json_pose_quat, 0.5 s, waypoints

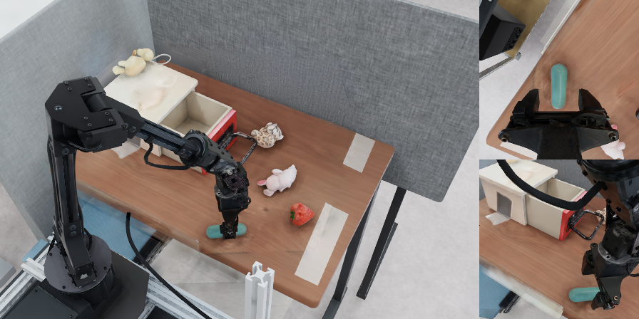R 229 -116 48, 2 0 -100, 76 65 1, 52. Camera -207 -427 835, 55 35 -76, 54 -84 0
{"arm": {"position": [0.229, -0.116, 0.048], "rotation": [0.009, 0.419, 0.908, 0.002], "gripper": 0.052}}

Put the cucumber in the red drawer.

{"arm": {"position": [0.228, -0.115, 0.018], "rotation": [-0.001, 0.421, 0.907, -0.002], "gripper": 0.010}}
